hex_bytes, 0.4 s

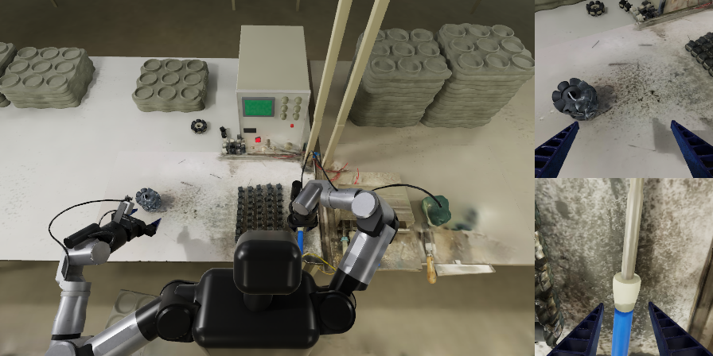R 165 1198 454, 0 100 0, 100 0 4, 51. L -439 1024 446, 30 60 75, 93 0 -37, 103. Camera 1203, 1 86 51, 100 -2 0

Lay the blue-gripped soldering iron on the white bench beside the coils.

7BD7FF5287F27FC80F4D9800800800800800800000
